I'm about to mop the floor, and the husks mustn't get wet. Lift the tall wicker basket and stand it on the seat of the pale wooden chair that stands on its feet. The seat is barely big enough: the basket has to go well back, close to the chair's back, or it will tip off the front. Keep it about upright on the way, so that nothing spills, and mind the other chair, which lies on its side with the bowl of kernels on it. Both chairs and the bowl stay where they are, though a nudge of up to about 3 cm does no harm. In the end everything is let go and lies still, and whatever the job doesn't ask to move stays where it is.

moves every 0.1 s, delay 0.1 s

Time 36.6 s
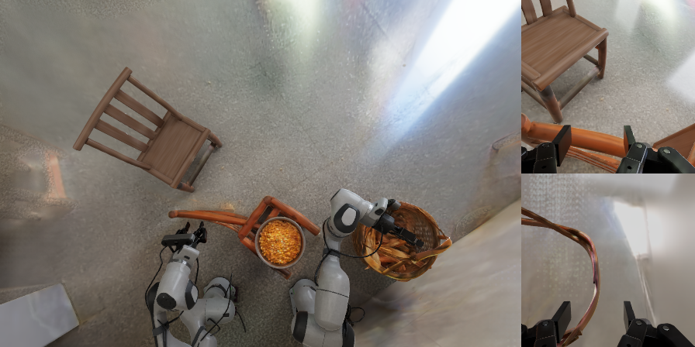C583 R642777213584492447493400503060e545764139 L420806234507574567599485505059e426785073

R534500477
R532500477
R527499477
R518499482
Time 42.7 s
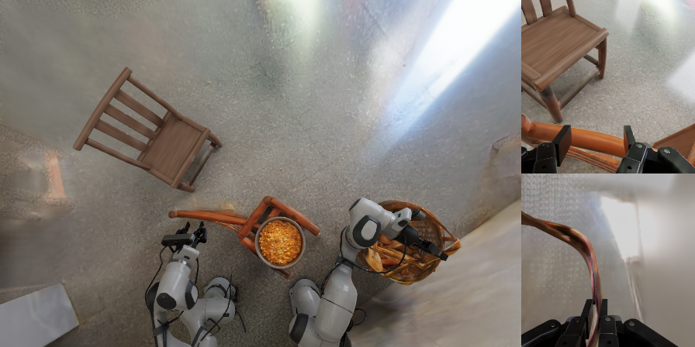C583 R656763204584492447492400503012e543764135 L420806234507574567599485505060e426785073

R482497521500491500490
R474495527500487500490
R467493531500485500490
R462492532500483499490
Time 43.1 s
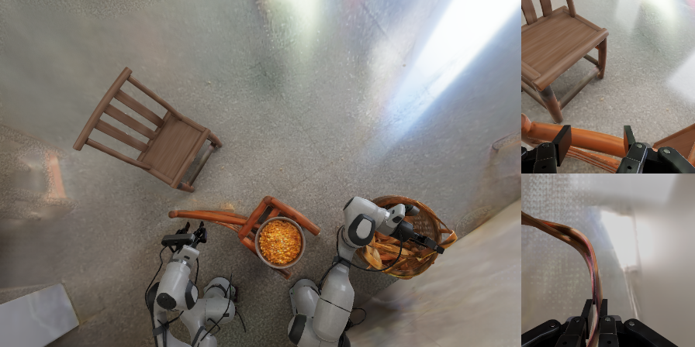C583 R652763211589492454492400503012e541764134 L420806234507574567599485505060e426785073

R460493531500483500490
R460494529500483500490
R461495528499484501490
R463496527499484501490
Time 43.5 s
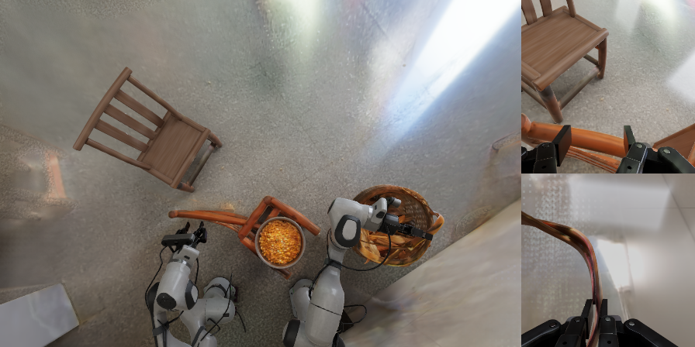C583 R642760223595490471490401501012e537764130 L420806234507574567599485505060e426785073

R463496527499484501490
R464496527500484501490 L505495506501499498500
R464495527500484501490 L510489511502499497500
R464494527500484501490 L517481520504499494500
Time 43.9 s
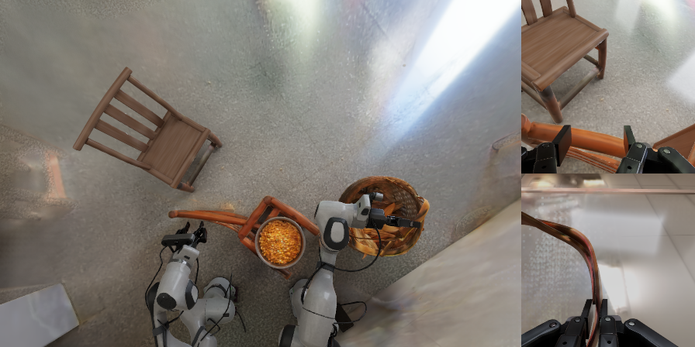C583 R631759234599490488489401499012e534765127 L421806234507573568599485506060e426784073

R464493528500484501490 L524476527506500491500
R464493528500484501490 L529473532506500488500
R465492528500484501490 L532472534506501486500
R465491528500484501490 L533471535506501486500
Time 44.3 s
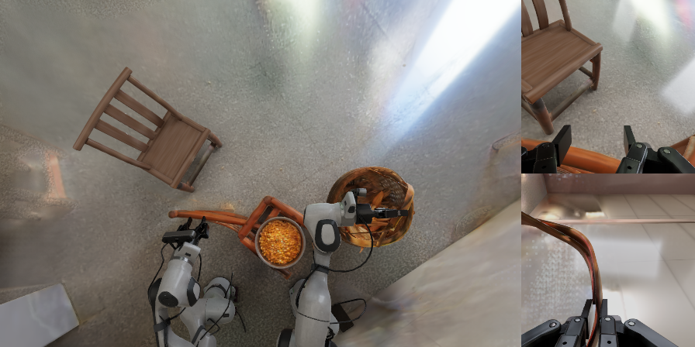C583 R621758245599490505490401497012e532765124 L425799241510569572598479506060e425781077

R466490528500484500490 L533470535506501485500
R467489528500484500490 L533470535505501485500
R467488529500485500490 L532470534505502485500
R468488529501485501490 L532469534505502485500
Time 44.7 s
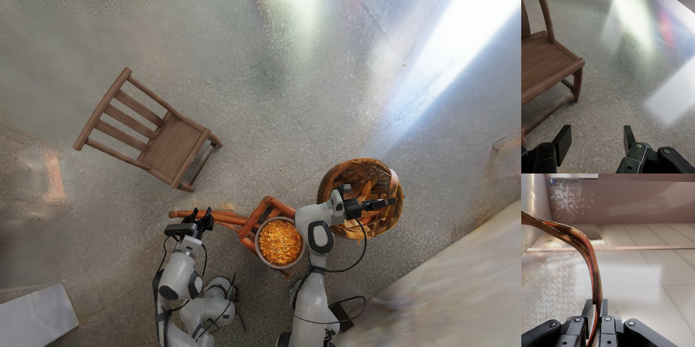C583 R610758256597490522490401497012e531766122 L433791250518562576595468505060e423776084

R468487530502484501490 L531468534505502484500
R468485532502484501490 L530468534505502484500
R469484533503484502490 L529468534504502484500
R469484533503484502490 L528468534504503483500
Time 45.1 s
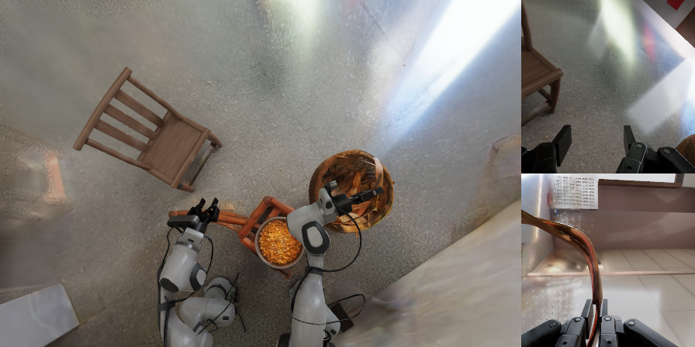C583 R599757266592489538489401497012e532766121 L441783260526556579590456501060e421772093

R469485535503483503490 L527468534503503483500
R469486537504483504490 L527467535503503483500
R469486538504483504490 L527467535503503483500
R469486538504483505490 L527466535503503483500
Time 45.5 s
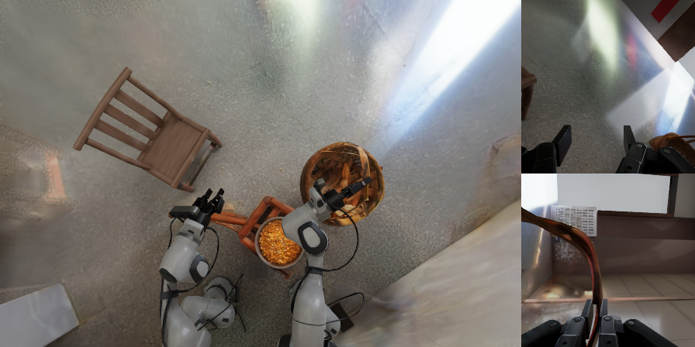C583 R589755276584489553489401496012e533765122 L449774269535549580583444498060e418768102

R468486538504483505490 L527466535503503483500
R467486537505483505490 L526466535503504483500
R466485536505483506490 L526466535502504483500
R465485536505483506490 L527467536502505482500
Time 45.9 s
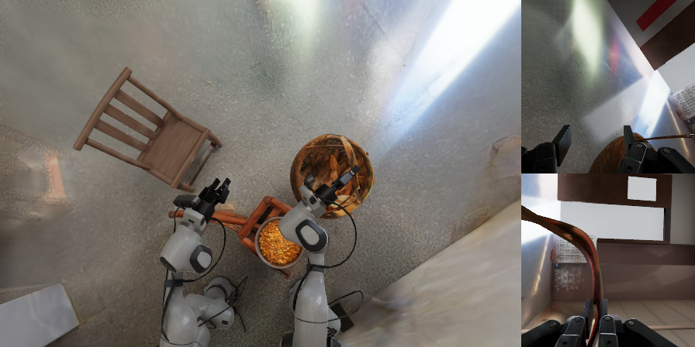C583 R578754286574489567489401495012e535765124 L457766278544541580573432495060e418765112

R464485535505483506490 L527468536503505482500
R463485535505482507490 L529470536502506481500
R463485534505482507490 L530472537502506480500
R462485533505482508490 L531474536501507479500
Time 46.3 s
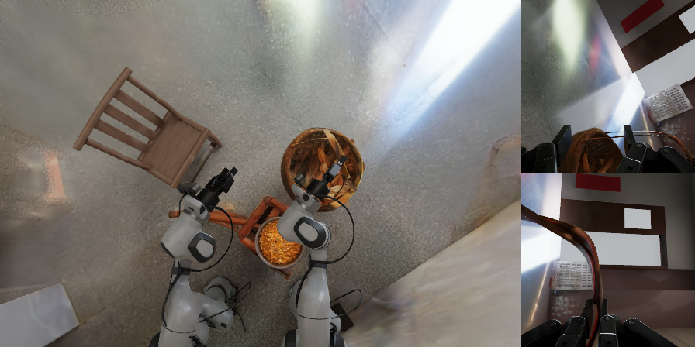C583 R566754295561489579489401494012e538764128 L466759287554531578559419492060e418764123

R461485532505482508490 L533476536500508477500
R459485531504482508490 L534480533499510476500
R457485530504482508490 L535483532498511476500
R456484529504482509490 L533487529497511476500
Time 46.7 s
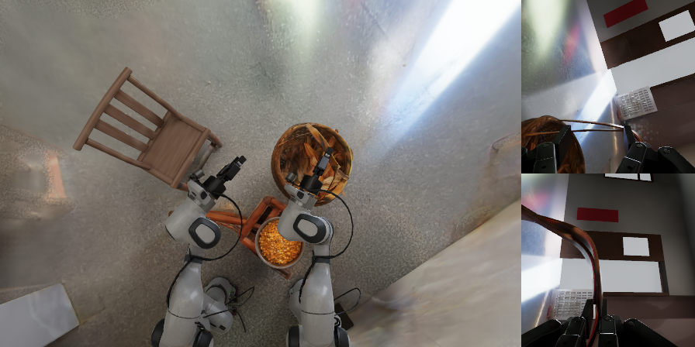C583 R554754303546489588490401493012e541764132 L476755297565519573537408491060e422763135

R455484528505483509490 L532489527497512476500
R454484526505483509490 L531492524496512476500
R455485524504483510490 L529493522496512478500
R465484519504487510490 L520492516498508484500
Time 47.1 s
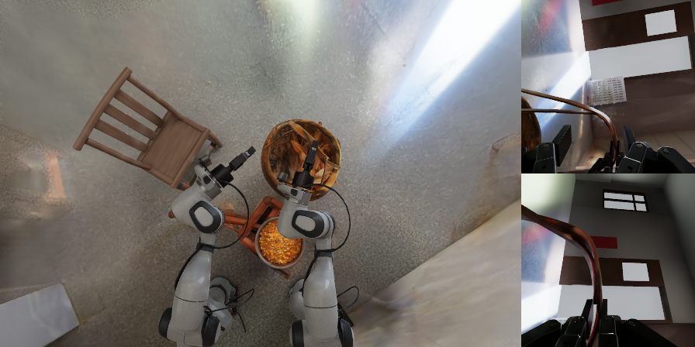C583 R541755310530490595491401492012e544764137 L487755304577506564512401495060e428765145

R469484516504489510490 L516491514498508486500
R472483514504490510490 L513489512498507486500
R472483512504491510490 L511489510498507486500
R479482509504493510490 L505490509499505489500
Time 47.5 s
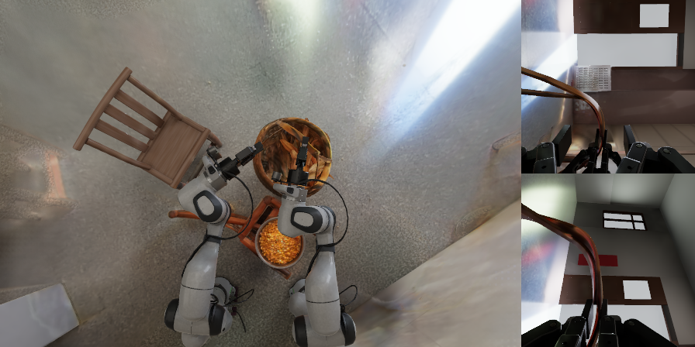C583 R533756313519490598493401492011e546765142 L494756308582498557498400499060e432767153

R481482508504494510490 L503490508498505491500
R482482507504494510490 L501489507498504491500
R482482507504495510490 L501488506498504491500
R482482506503495510490 L500489505499504492500
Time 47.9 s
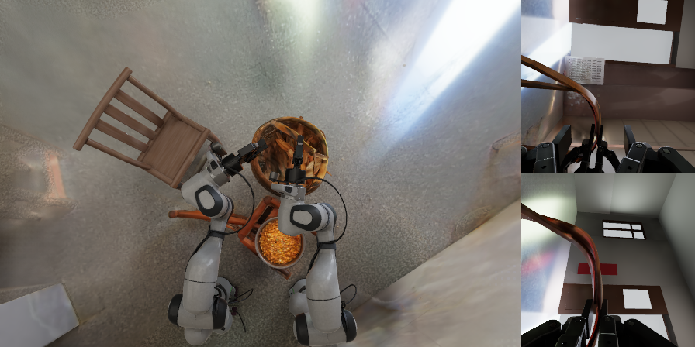C583 R529756315514490599493401491011e547765144 L498757310584493554491400502060e434768157

R484482506503496511490 L499489504499503493500
R483482505503495511490 L499489505499503493500
R483482505503495510490 L500488505499504492500
R484482505504496510490 L500489504499504493500
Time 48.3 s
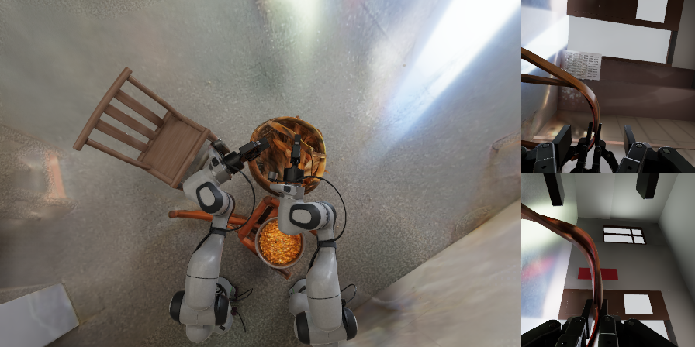C583 R526756315510491599493401491011e548765145 L500757311585491551486401505060e436769159

R487481505504497510490 L498489504500503494500
R489481504504498511490 L496489503501501496500
R491481504503498511490 L494487501501501496500
R492481503503499511490 L494486500501501496500
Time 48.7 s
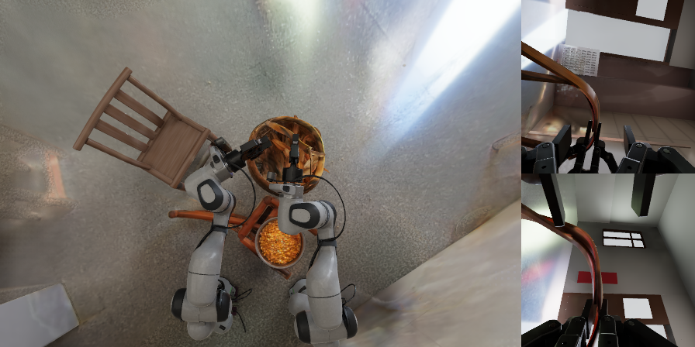C583 R524757316508491599493401491011e548765146 L501758312586489550484402507060e437770161

R492481503503499511490 L493486499501501496500
R492481502503499511490 L493487499501500497500
R493483502503499510490 L494490500
R496488502502499508490 L496494499
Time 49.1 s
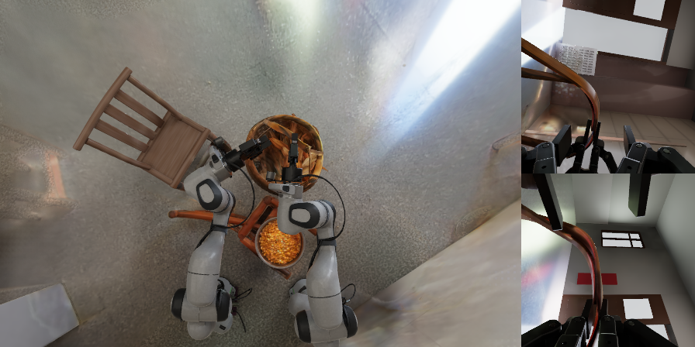C583 R523754316508490599497401490011e548766147 L500756312586487549482402507060e436770161

R499495502501500506490 L498497499
R502500502500501503490
R504503501
R505503501
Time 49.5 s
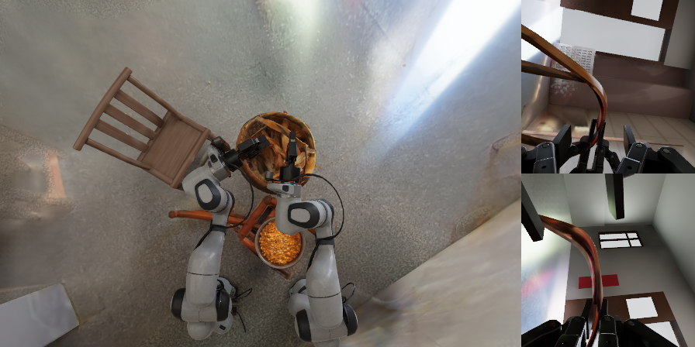C583 R521751317507489599504401488011e549766148 L499754312586486549481402506060e436770161

R504501500
R502500498
R500500498
R499500497
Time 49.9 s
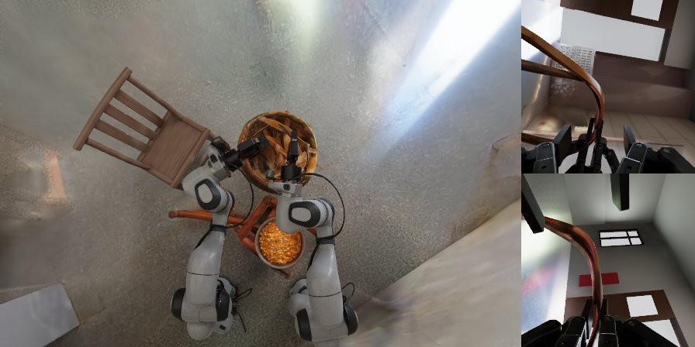C583 R522752317508489599504401488011e549766148 L499754312586486549481402506060e436770161

R498500497
R498501497
R498501497
R499501498
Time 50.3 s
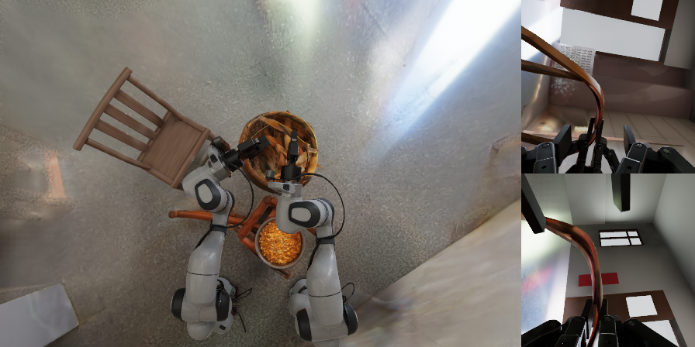C583 R522752317508489599503401488012e549766148 L499754312586486549481402506060e436770161

R500500498
R501500498
R501500498
R501500498
R501500498
hold
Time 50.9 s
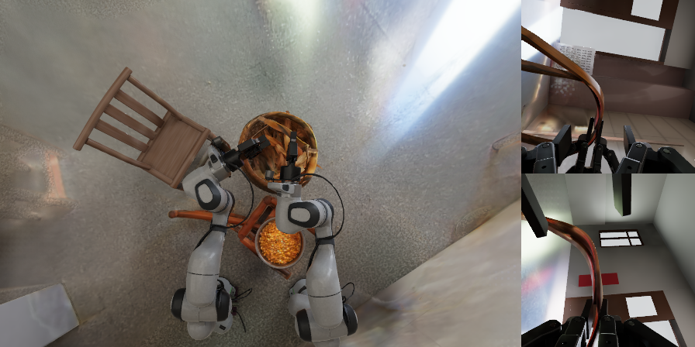C583 R522752317508489599503401489012e549766148 L499754312586486549481402506060e436770161

hold
hold
hold
hold
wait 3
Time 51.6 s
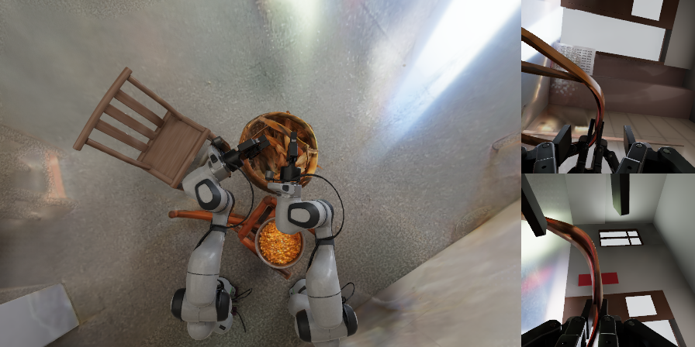C583 R522752317508489599503401488012e548766147 L499755312586486549481402507060e436770161

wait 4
L508499504
L515499509500499502500
L524499516499499503500
L530498523499498504500
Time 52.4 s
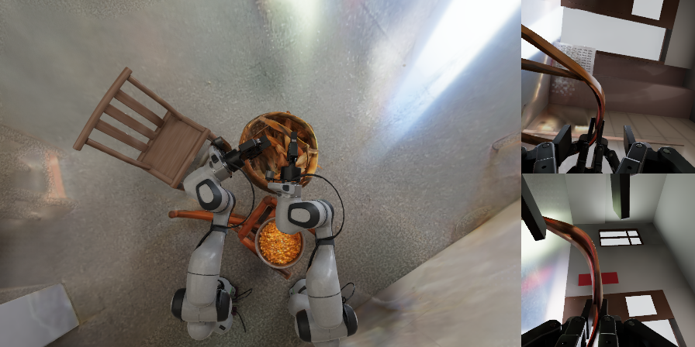C583 R522752317508489599503401488012e548766147 L501755312586486549481402507060e437771162

L525499523499498504500
L525500526499498505500
L523501526499498505500
L521500525499498505500
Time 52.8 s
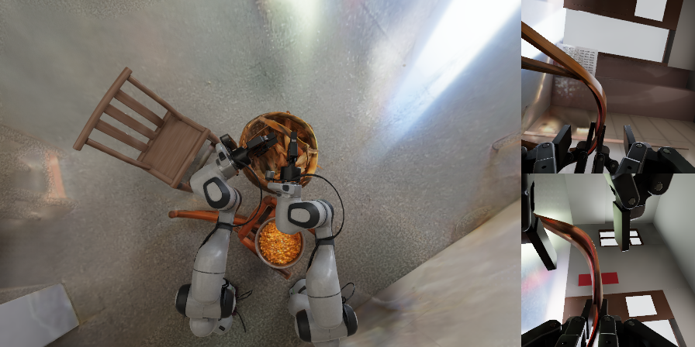C583 R522752317508489599503401488012e548766147 L507754315586489550483402508060e440772164

L518500522499498504500
L516500521499498504500
L515501519499499503500
L514501518500499503500
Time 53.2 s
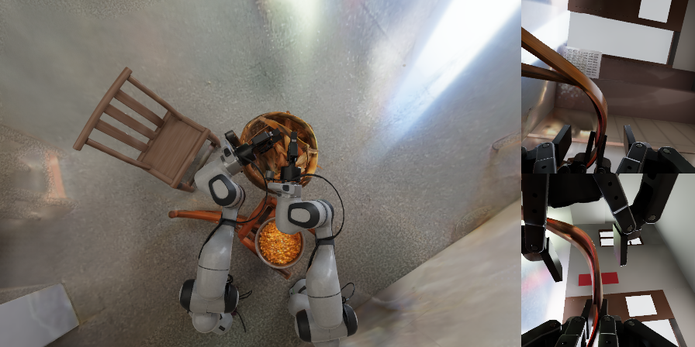C583 R522752317508489599503401488012e548766147 L511754318586491551485402509060e443775168

L513501518500499503500
L511502517500498503500
L511501517499498503500
L511501516499498503500
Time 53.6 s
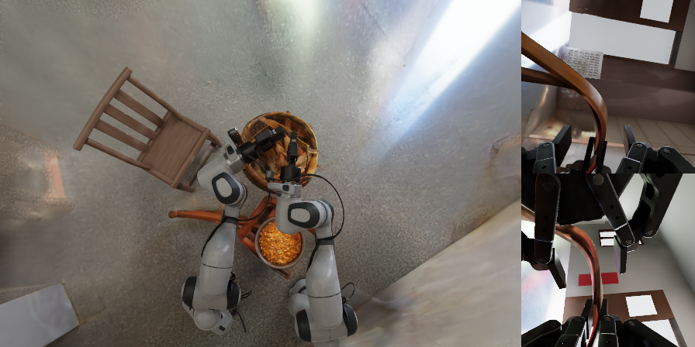C583 R522752317508489599503401488012e548766147 L514754320586493551486401509060e444777170

L510501514
L508502513
L506503512
L504503511
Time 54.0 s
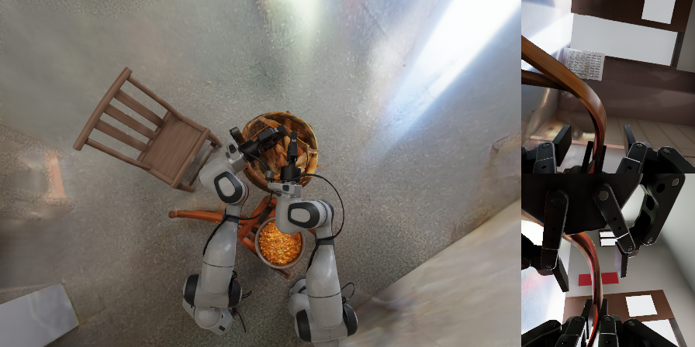C583 R522752317508489599503401488012e548766147 L515754321585494552487401510060e445778172

L503501510
L502498507
L500496504
L499496501501501500460
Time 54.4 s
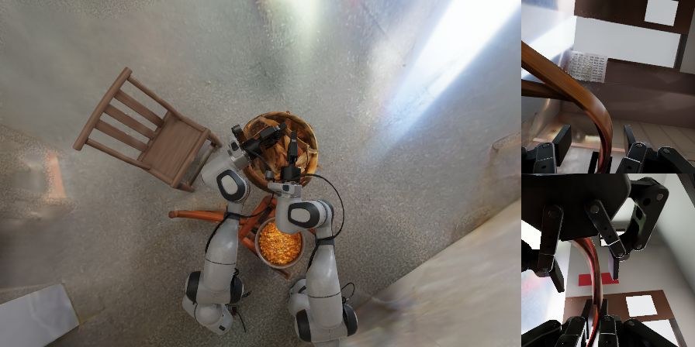C583 R522752317508489599503401489012e548766147 L517755324585496553489401510060e446780174

L499497499501501500460
L499498498501501500460
L500500497500501500460
L501501497500501500462
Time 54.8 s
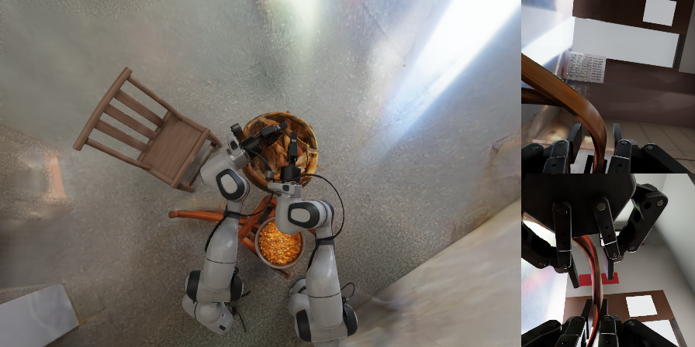C583 R522752317508489599503401489012e548766147 L516754325585495553488401509033e446780175

L501501497500501500472
L501501497500501500481
L501502497500501500484
L501502497500501500484
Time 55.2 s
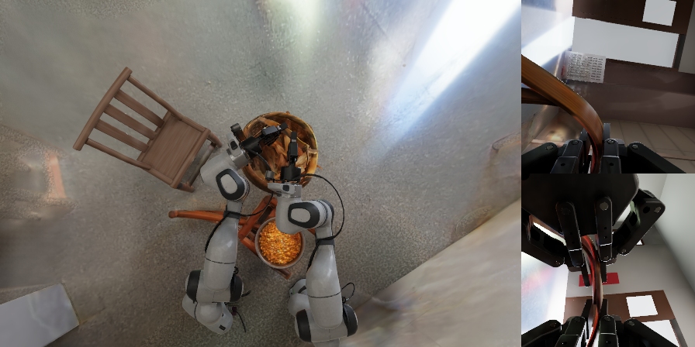C583 R522752317508489599503401489012e548766147 L516754325585495553488401509016e446780175

L501502497500501500484
L501502497
L501502497
L501502497
L501502497
R500498500500500500540 L501502497
R500498500500500500540 L501502497
R500498500500500500540 L501502497
R499500501500500500538 L500499498
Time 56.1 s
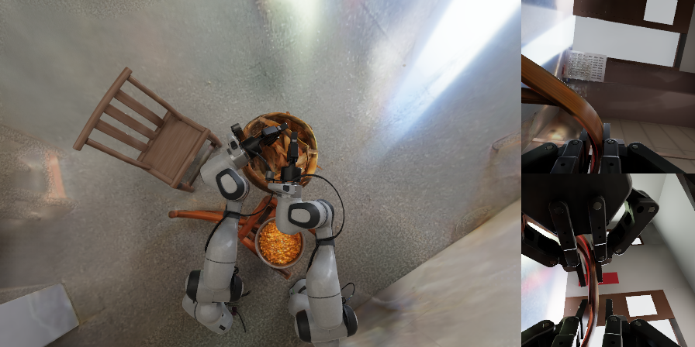C583 R522751316508489599503401488026e548766147 L516755324585495552489401510016e446780175

R498502502500500500529 L499496499
R497504502500499500520 L498494499
R497506502499499500511 L497492500
R496510503 L497490501
